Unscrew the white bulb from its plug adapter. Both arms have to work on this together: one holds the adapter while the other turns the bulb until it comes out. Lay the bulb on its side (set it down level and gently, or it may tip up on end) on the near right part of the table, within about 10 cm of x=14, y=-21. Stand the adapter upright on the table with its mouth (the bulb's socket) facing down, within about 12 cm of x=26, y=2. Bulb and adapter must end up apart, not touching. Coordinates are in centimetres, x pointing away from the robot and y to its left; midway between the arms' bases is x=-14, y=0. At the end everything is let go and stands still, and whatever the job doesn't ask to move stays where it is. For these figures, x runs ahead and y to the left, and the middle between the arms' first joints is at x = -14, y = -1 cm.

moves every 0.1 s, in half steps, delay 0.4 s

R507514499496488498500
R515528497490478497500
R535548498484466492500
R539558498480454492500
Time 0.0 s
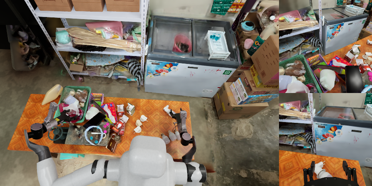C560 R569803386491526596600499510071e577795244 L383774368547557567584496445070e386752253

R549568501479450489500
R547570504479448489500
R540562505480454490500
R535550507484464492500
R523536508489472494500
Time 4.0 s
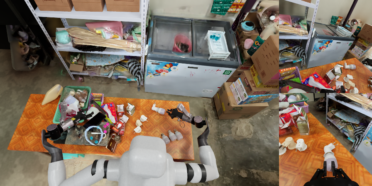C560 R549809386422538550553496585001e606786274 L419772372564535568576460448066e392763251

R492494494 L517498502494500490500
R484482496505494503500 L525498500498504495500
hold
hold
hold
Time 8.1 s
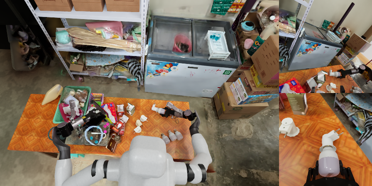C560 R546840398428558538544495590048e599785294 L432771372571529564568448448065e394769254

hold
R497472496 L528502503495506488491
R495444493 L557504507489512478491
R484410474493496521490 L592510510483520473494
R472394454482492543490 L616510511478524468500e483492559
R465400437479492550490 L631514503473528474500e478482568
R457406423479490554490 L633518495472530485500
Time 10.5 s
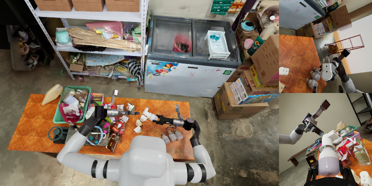C560 R522792363401490514507552585048e602789276 L497778368591539514541413471057e393765295

L540512505e518510521
L521506504500500500460
L509500500498500499460
L501498503500498500460
L501500503500498500467
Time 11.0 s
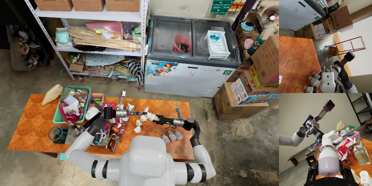C560 R522792363401490514507552585048e602789276 L510783369592537515540413471057e399771299

L501498503500500500467
L499498502501500498467
hold
hold
hold
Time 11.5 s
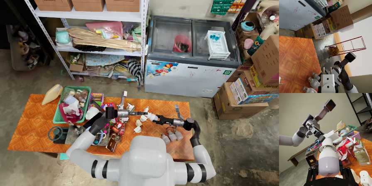C560 R522792363401490514507552585048e602789276 L511784369591538515540413472033e400771301

hold
R500498500513508496490
R501498503528516490490
R501500498531518489490
R501500498529518488490e517492468
R501502498529518488490e517490468
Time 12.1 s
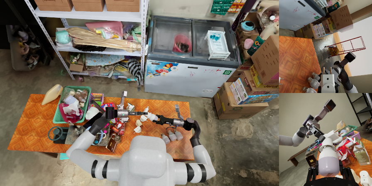C560 R522792363402491515508550586048e603789275 L511784370592537515540413471033e400772300

R501502498530516486490
R501502498530518486490
R503502499531518489490
R503502499531518489490
R503500499529518488490
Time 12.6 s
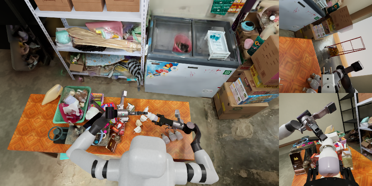C560 R522792363404495529527523593048e605788267 L511783370592537516540413471033e400772300

R503500499528518490490
R502500501530518491490
R502500501531520489490
R502500501529520488490
R503500499528518490490
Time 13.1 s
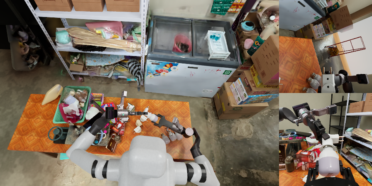C560 R523792364410496543543492590048e604788259 L511784370592537515540413471033e400772300

R502500501528518490490
R502500501530520491490
R503500499530520491490
R505500498528518490490
R507502499528518490490
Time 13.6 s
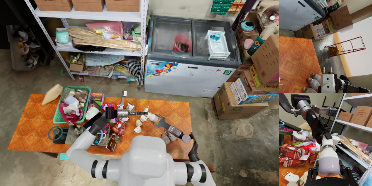C560 R523792364417492556554463575048e600789251 L511784370592537515540413471033e400772300

R508502497530518491490
R510504498530518491490
R513508496516512495490
R516510495
R518510496
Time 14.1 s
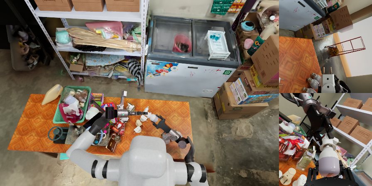C560 R524792364426483565560438551048e592791245 L511783370592537515540413471033e400772300

R518510496
R518508496
R516508495
R515506497
R514506498
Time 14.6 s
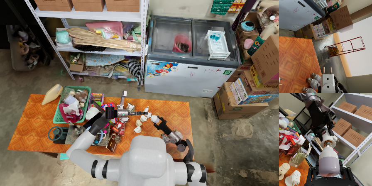C560 R527794363430479568560431541048e588792242 L511783370592537515540413471033e400772300

R514506498
R513506498
R510502498
R506500501
R504498500
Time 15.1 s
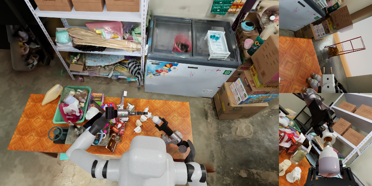C560 R530796361430479568560431541048e589791241 L511783370592537515540413471033e400772300

hold
hold
R504498502
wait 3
R517504484486494497490 L501516489508510506490
R535510467472490492490 L499532479518520514490
R558516436457484482490 L509552469527532521490
R576520415445480480490 L519566463535540527490
R585526402442480477490 L527572462537544528490e514482543
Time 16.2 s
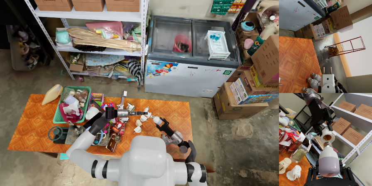C560 R532797361430480568560433542048e592788240 L511784369591538515540414469033e400772301

R588534400442482477490 L529574466539546529490e508466554
R588546400444488478490 L522582471541548533490
R589556402446492479490 L524582472540548532490
R582574412449498485490 L522582475540546532490
R578590424453502487490 L518584478541548530490
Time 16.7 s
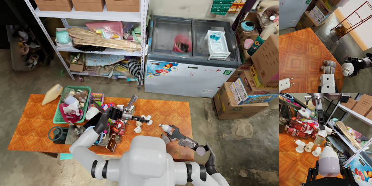C560 R550801344421518559545452575048e616764232 L515800361583556500541439433033e404771307

R561606439456506489490 L514582482539546529490
R545610458464510490490 L509580487536542530490
R523592474478506495490 L508564489526532523490
R509572487488504498490 L506550492518522514490
R503550495 L502540496508510506490
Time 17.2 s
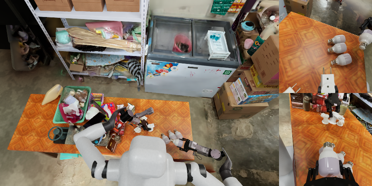C560 R571818322424552540537485592048e623745228 L519823356562579495517481403033e410765320

R502536496 L502534496
R502526501 L501526498
R500520500 L499522497
R500510500 L499512497
R500504500 L499508497
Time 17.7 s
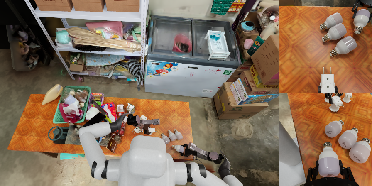C560 R576838317428560535541497591048e625747233 L520837355549587499498500400033e416763326

R501504498 L497508496
R502504496 L497508496
R502504496 L496508498
R502504496 L496508498
R501504498 L495508497
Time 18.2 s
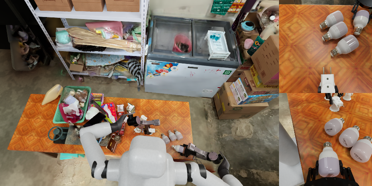C560 R576840318427559535541497591048e625749234 L521839355550587499498500400033e417764326

R501504498 L495508497
R502504496498500499516 L495508497499500502517
R502504496498500499516 L495508497499500502517
R501502498500500500513 L497506496499500502515
R496498498 L501500498500500500505
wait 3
R512474495 L491470500
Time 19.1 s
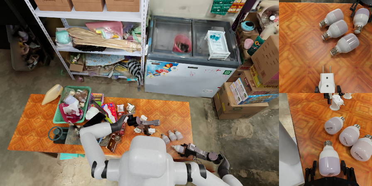C560 R576841317428560535541497591062e625749234 L520840354549587499498500400049e417764326

R527450487 L481440501
R536430483 L476410508
R541420478 L473398508
R534434482 L477414509
R527450487e471502460 L482434509
R514474494e479512475 L491466504
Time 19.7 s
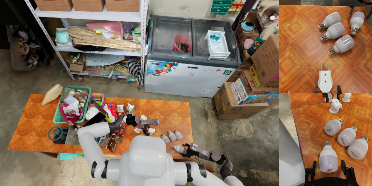C560 R580832315427559534541497591062e624745230 L517830353549587498498499400049e413760326

R506490505 L498486504
R500498504
hold
hold
hold
